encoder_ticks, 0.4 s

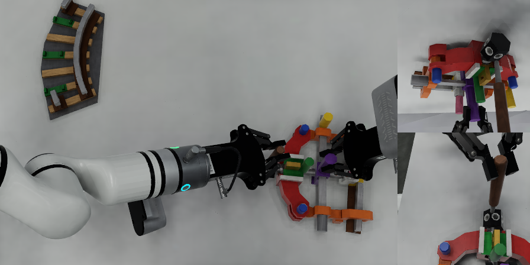R joints 37 73 43 64 -65 60 -90, 323 -196 98, -1 52 -86, 100 2 -1, 19. L joints -67 -93 8 -85 -104 -30 31, 318 -104 161, 29 -85 -45, 96 28 9, 13. Camera 110 14 790, 35 0 -93, 0 -100 0
2474,2883,2534,2771,1307,2725,1028,19,1289,993,2136,1076,860,1702,2405,13

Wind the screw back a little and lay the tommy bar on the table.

2478,2882,2534,2771,1305,2721,1033,0,1278,992,2122,1077,806,1722,2400,0
